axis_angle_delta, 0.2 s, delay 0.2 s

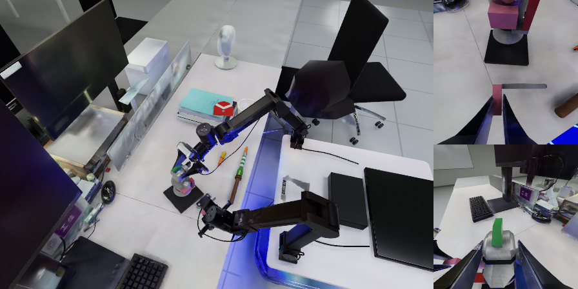R 475 161 186, 50 82 -29, 85 -53 -1, 56. L 343 260 69, 63 -32 -71, -47 -88 -1, 14. Camera 201 627 1023, 16 -60 -79, -97 -26 0

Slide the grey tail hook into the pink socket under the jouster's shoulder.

right position: -2.2 -4.6 1.9; rotation: 0.73 0.64 -0.24 12.0; gripper: 5.7
left position: 5.6 7.2 2.1; rotation: 0.51 0.80 -0.31 6.7; gripper: 0.0
